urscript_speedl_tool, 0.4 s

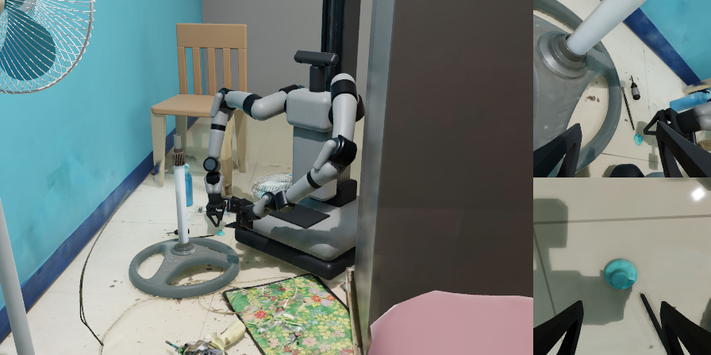R -210 960 2073, 10 99 -1, -12 0 -99, 62. L -141 802 1764, -83 37 42, 2 -73 68, 60. Camera 1021, 0 34 94, 100 0 0

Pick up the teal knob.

speedl(in_tool([0.002, -0.002, 0.017, 0.00, 0.00, 0.00]), a=5) # right
rq_move(80) # right
speedl(in_tool([0.000, 0.000, 0.000, 0.00, 0.00, 0.00]), a=5) # left
rq_move(80) # left
